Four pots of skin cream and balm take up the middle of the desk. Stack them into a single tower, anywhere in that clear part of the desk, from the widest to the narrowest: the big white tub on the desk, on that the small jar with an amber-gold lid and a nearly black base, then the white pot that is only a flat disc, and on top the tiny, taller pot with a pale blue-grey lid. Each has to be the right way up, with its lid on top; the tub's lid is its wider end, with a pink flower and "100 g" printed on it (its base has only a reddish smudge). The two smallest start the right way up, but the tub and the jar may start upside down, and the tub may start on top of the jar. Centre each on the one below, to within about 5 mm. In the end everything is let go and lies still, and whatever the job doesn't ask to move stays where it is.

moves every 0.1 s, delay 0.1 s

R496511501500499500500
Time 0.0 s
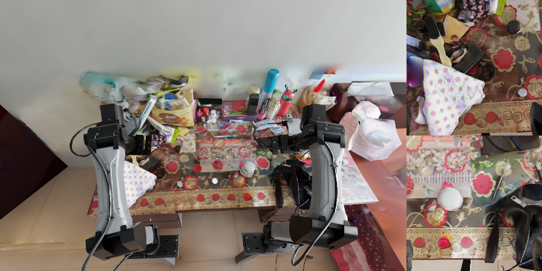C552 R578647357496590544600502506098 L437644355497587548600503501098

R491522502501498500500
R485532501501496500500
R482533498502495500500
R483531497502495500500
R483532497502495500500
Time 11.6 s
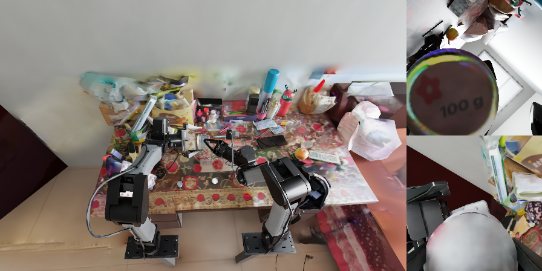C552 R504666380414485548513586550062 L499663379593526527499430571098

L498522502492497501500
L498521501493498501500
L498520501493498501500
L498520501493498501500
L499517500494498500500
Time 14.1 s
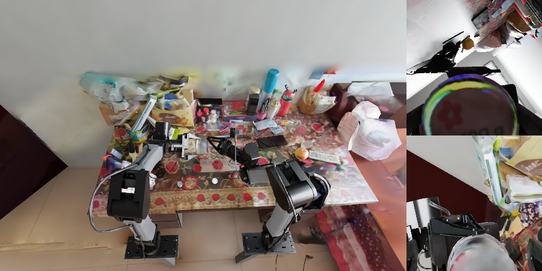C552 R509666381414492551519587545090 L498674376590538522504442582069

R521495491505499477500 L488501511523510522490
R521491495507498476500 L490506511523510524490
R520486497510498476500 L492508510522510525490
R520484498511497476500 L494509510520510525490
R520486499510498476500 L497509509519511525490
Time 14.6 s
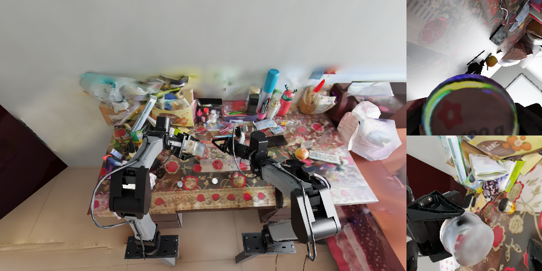C552 R517667377417526549546581535090 L494678377580557520529434569069

R522487502510499475500 L497510508518510525490
R523488503509500475500 L497510508517510526490
R524489504509501474500 L496510508516509526490
R524490504508501474500 L496508509516509526490
R524490503506502474500 L495508509515509526490
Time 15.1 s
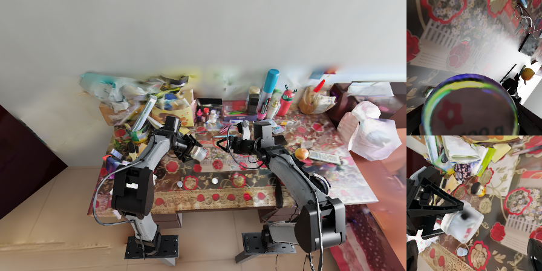C552 R524664373429552547569562536090 L495685376563574521557436552069

R524490503505502474500 L495508509515509526490
R524492503504502473500 L495507510515508526490
R521495501503501473500 L495507510515508526490
R520499501501501472500 L495508509515508526490
R521503501499502472500 L494509510515508527490
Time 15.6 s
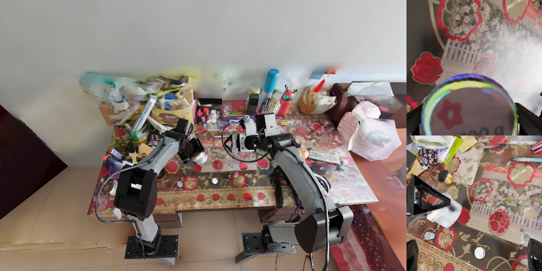C552 R533658370450572548586535536090 L496690376542587527580450535069

R521504502499503473500 L492512508514507527490
R522504502499503474500 L491515506513507527490
R516505504499503481500 L490511506509504521490
R513507505499503485500 L489510506509504521490
R511508504498502487500 L490510507510504521490
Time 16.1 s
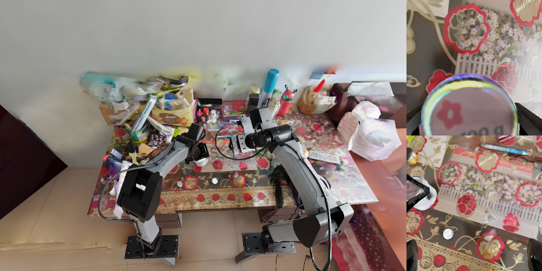C552 R539656368474584548593509534090 L497694376523590536593469519069

R509509503497502490500 L492509505509504519490
R505508504498501493500 L492509505508504519490
R503508504498501496500 L491508506508503518490
R501508503497501497500 L491508506508504519490
R500508503497501498500 L491507505508503518490
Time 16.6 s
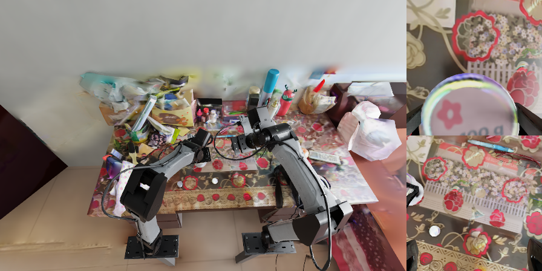C552 R542656368482586548594501533090 L497698376509590543598485511069

R500508503497501498500 L491506506508503517490
R499507502 L491503506506502513490
R500504501 L491501505504501510490
L492499505504500507490
L493498505503500505490
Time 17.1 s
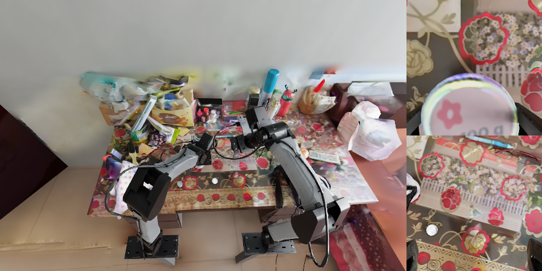C552 R542658368484587546594500533090 L496701377500588548600497506069

L494499504503500505490
L495498504503500504490
L496498504502499503490
L497499502
L499499501
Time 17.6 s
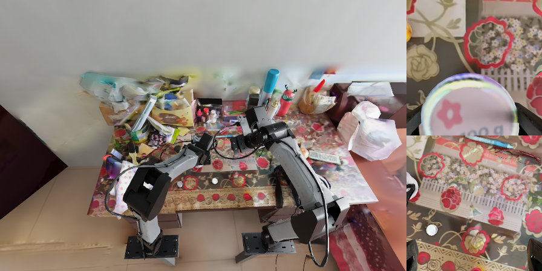C552 R542658368484587546594500533090 L495700378497587550600500506069

L500499501
hold
hold
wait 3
L506505504
L510511507
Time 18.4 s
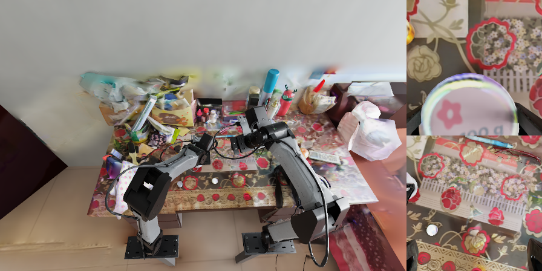C552 R542658368484587546595500533090 L495701378496586550600501506069

L513516509
L514515511
L510510510503499499490
L506505508503498498490
L503501506503498498490
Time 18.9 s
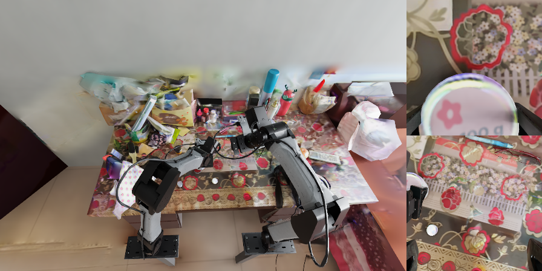C552 R542658368484587546595500533090 L499709379496587549600503504069

L501502504
L500503502
L499503501
L498503500
L499502500
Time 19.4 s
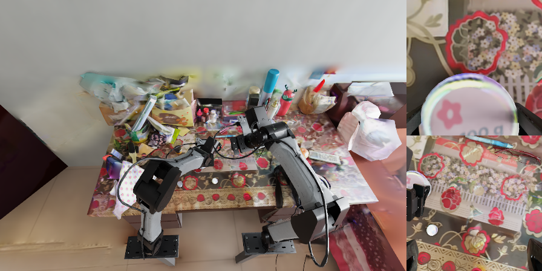C552 R542658368484587546595500533090 L500709380497586551600501505069

L499502500
L499502500
L498502499
L498502499
L498502498499499501529
L499502499499500501529
L499501499499500500517
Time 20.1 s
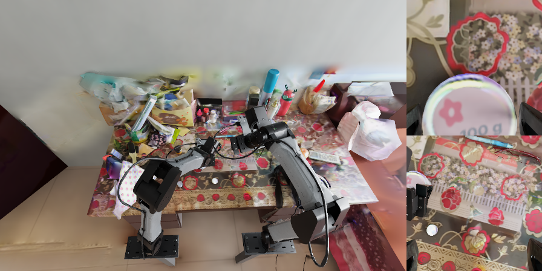C552 R542658368484587546595500533090 L500709381496586551600501506088

L500502499
L500502499
L500502499
L501488500502500498500
L502475502505500496500
L497461504504502497500
L492447506503504497500
L484448515504506496500
L474454523505508496500
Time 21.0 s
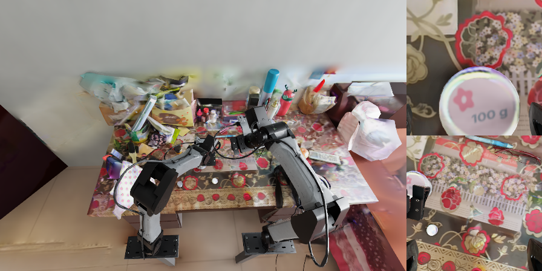C552 R542658368484587546595500533090 L498706379495587549600502506097

L469466521503509498500
L469478519501511499500
L470483519502512499500
L470487519502512499500
L474490519502512498475
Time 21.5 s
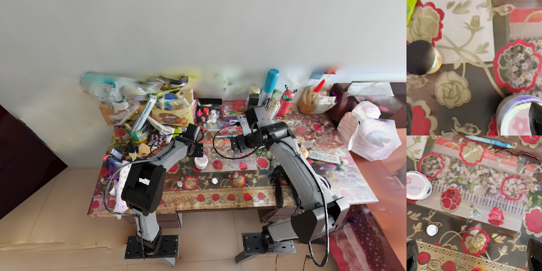C552 R542658368484587546595500533090 L482699387499588548600501501097

L479492518502511498475
L484495517502510498488
L489497516503509499500
L492497514503508499500
L493495512502507499500
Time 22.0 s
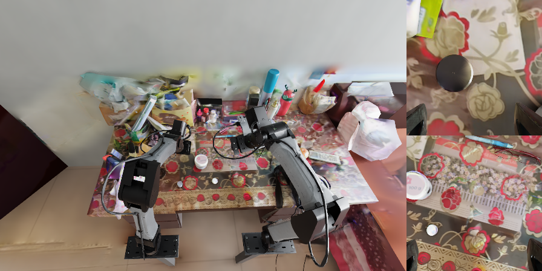C552 R542658368484587546595500533090 L472701392502589547600501493072

L494495511502506499500
L495495512503505499500
L495494512503505499500
L495494512503504498500
L494494512503504498500
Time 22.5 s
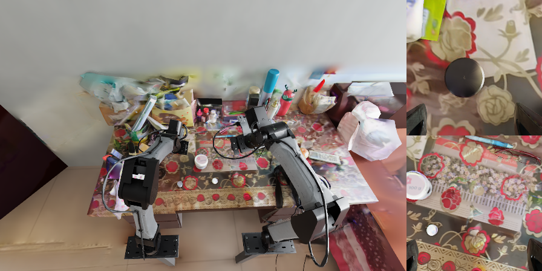C552 R542658368484587546595500533090 L469703393503589545599502489072

L497492511503503498500
L500491511504503498500
L502489511504503498500
L501489510504503498500
L501490509504502499500
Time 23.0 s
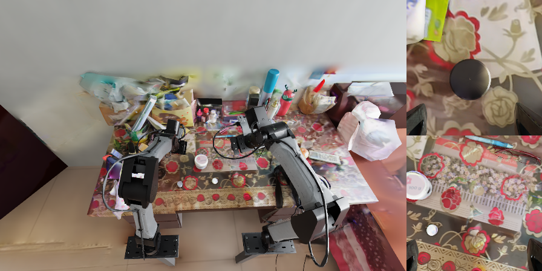C552 R542658368484587546595500533090 L467704394504589545599501488072

L500490509504502499500
L501492507503501499500
L500494505
L500497503
hold
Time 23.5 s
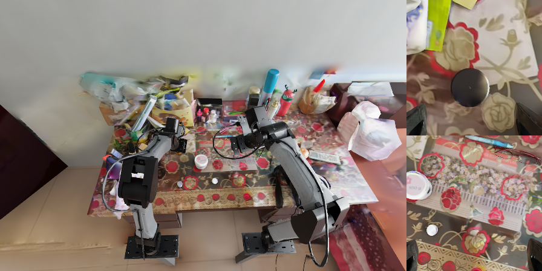C552 R542658368484587546595500533090 L468701396506588547599500486072

hold
hold
L500512505
L500525509
L500535508
L500539504496500500500
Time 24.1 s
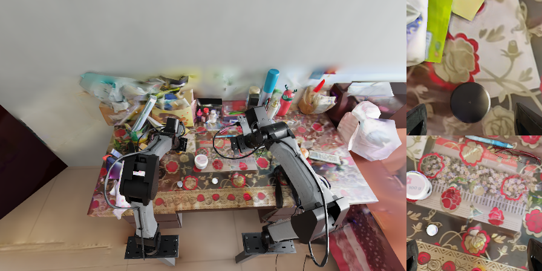C552 R542658368484587546595500533090 L468704400507586550599500486072

L499532499496500500500
L499526496496500501500
L499517494497500501500
L499514492496500501500
L499512491496500501500
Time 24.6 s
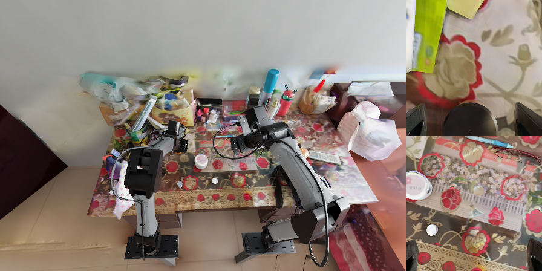C552 R542658368484587546595500533090 L468711403507586550599500486072

L499512491496500501500
L499511491497500501500
L499511491497500501500
L499510491497500500500
L499506494
L500504497499500500460
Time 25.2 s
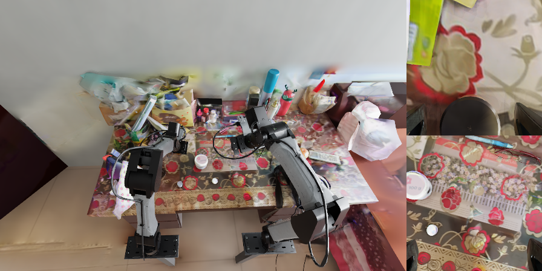C552 R542658368484587546595500533090 L468714401507587548599500486072

L500502498499500500460
L500501499499500500483
L500501499500500500492
L500501499500500500492
L500501499500500500492
R498501500497501503500 L500486501503500500490
R497501501495503506500 L500472504507500499490
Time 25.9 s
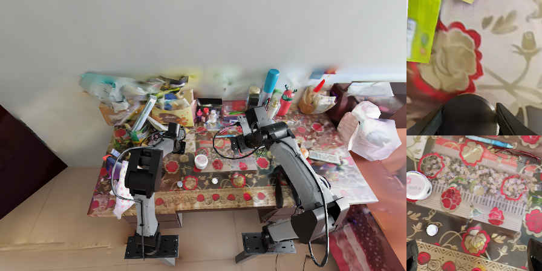C552 R542658368484587546595500533090 L468714401507588548599500486041

R495502502492506511500 L503463503508501495490
R494502503489509516500 L506454502509502491490
R492502503487510519500 L512447501510503484490
R490502503486510520500 L517447497510503479490
R488502502485511521500 L523451493510504476490
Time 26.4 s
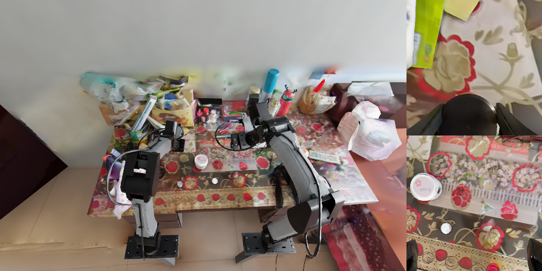C552 R541659370476590537596516523090 L469706401515584552598492484041

R488502502485511521500 L527453492510505474490
R488501502485511522500 L529452492510505472490
R488500502485511522500 L530452491510505472490
R488500502485511522500 L531453489509505472490
R487500502485511522500 L532454488508505472490
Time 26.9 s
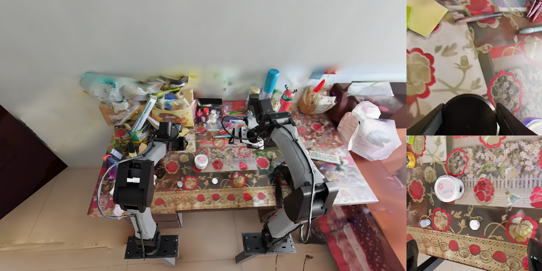C552 R539661372459588526591541503090 L477696397541571557591466478041

R487499501484511522500 L532455487508505472490
R488499502484511522500 L532455485508506472490
R488499502484511522500 L533457483507506472490
R488499502484511522500 L534458482506507472490
R488500502484511522500 L535460481505507472490
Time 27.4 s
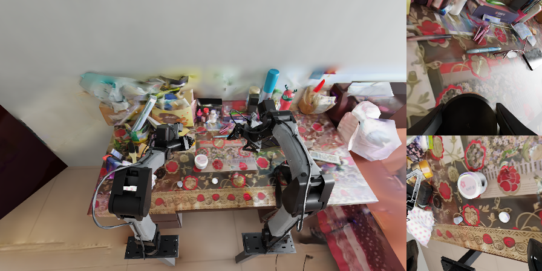C552 R536662373442579519577561481090 L487685394562548562575442469041

R488503500483511522500 L537461479504508472490
R489506499481511522500 L536463478503508473490
R489506498480510522500 L535465478502508473490
R489505499480510522500 L534467478502508473490
R489505498481510522500 L532473479500507475490
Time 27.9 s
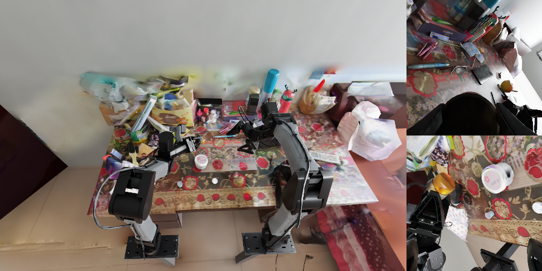C552 R533662376426565517556573461090 L499674389578516561550425456041

R492504497485508517500 L524487485495506482490
R493503495485507515500 L520496489493505484490
R494500496487506514500 L518492491497504485490
R495500495487506514500 L518492491498504486490
R496499494489505512500 L514494494497503490490
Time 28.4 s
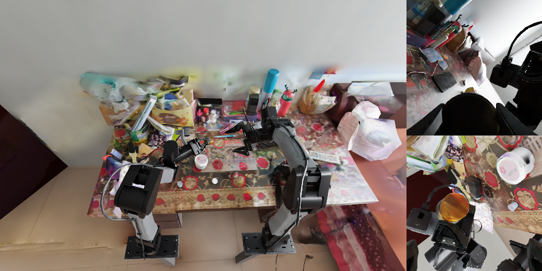C552 R530663377417553517537575445090 L508668383584495554528418450041

R496499494489505512500 L511495496498501491490
R495497494490506513500 L510493497500500492490
R495496493489506514500 L511494497499501492490
R497494491490505512500 L508495498499500494490
R496492491488506513500 L505494499499500495490
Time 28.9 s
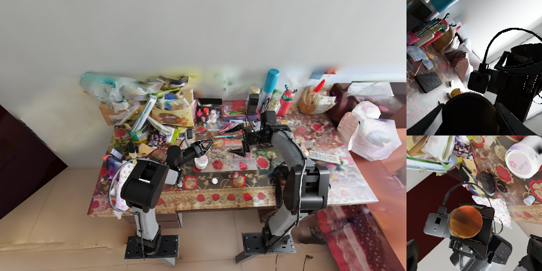C552 R529666379412544519523573435090 L512668381584488552518415450041

R495492492487507516500 L503493500500500497490
R495493491486507515476 L502493500
R496495488484506514476 L503493500
R497495488487503510489 L503493500
R498495488490501507500 L502493500
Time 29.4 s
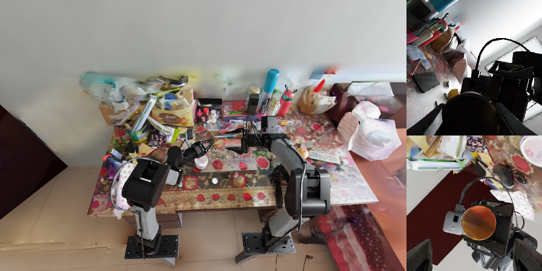C552 R527665380408532524506569428067 L512668381584487552517414452041

R499495489495500504500 L502494500
R500495490498499503500 L501494500
R500495491 L501495500
R500495491 L500495500
R500496493 L500495500
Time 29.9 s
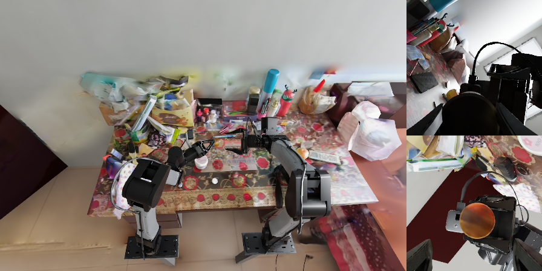C552 R527665378407530522502564423067 L513667380584486552516414452041

R500498496 L500496500
L500496501
L500496501
L500496501
L500497500
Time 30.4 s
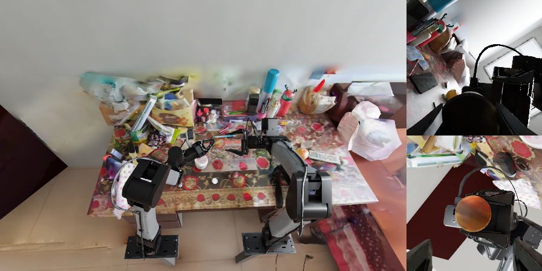C552 R527664377407529522502564423067 L513667380584486552516414452041

L500498500
L500498500
L500498500
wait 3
R489504503
R478508507
R473513507
R470518505494501499500
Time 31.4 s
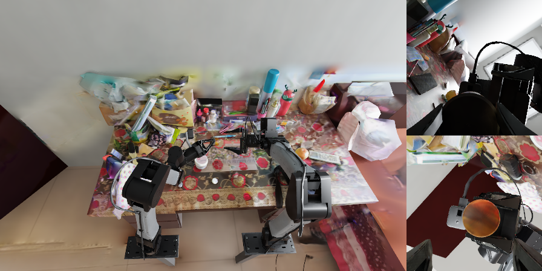C552 R524663379406526523502569428067 L513667381584486552516414451041

R477521506492502498500
R482523507490503497500
R489521507491503497500
R493518506494502498500
R495516505495501498500
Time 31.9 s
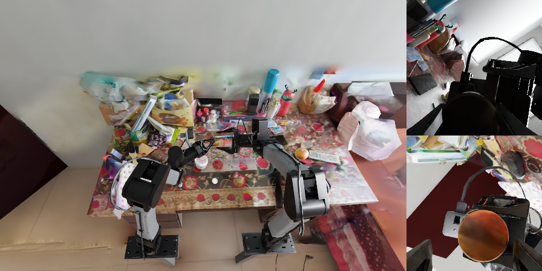C552 R517664380406526523501568427067 L513667381584485552516414451041

R496516503495501498500
R496516503495501498500
R496516503495501498500
R496513503497501498500
R497507502
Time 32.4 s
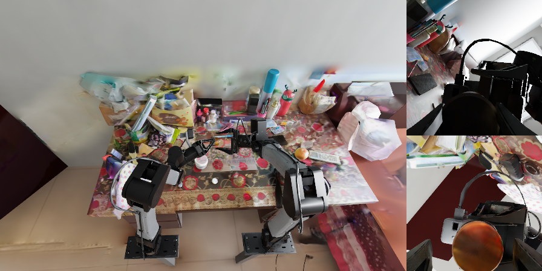C552 R516667381407528523501565424067 L513666381584485552516414451041

R499503501500500499461
R500501500500500500461
R500500500500500500482
R500500500500500500491
R500500500500499500491
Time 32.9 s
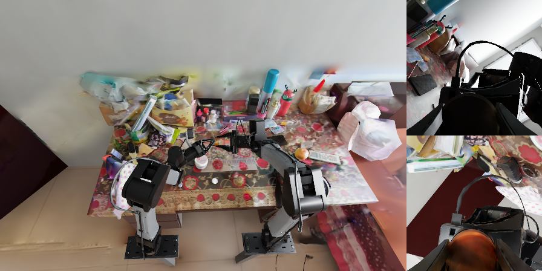C552 R516668381407529523501564423037 L513666381584485553516414451041

R500500500500499500491
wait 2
L500500500499500500531
L500500500499500500531
R500497501 L500501500500500500518
R500492500 L500503500
R500492500 L500504501
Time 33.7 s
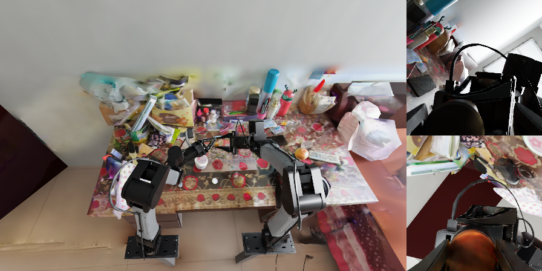C552 R516670381407530522502563422037 L513665381584485552516415450071

R500492500 L500504501
R505494501504499499490 L489502499498499501500
R510496502505498496490 L478500496
R507500501509495491490 L468498493495497507500
R504503503514494488490 L462499489492495514500
R500508505518492484490 L462494484494495518500
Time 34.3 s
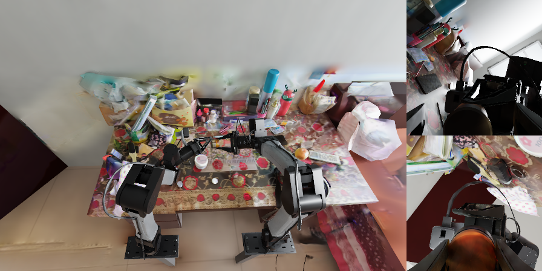C552 R517670379408534519507562422037 L508665381583489555519413454071

R497513505519492481490 L462488482498495520500
R494515505520491480490 L463488484498495521500
R492515503520491479490 L464483488500495522500
R493515504519492478490 L464476490503496522500
R493516504518492478490 L463476491503496523500
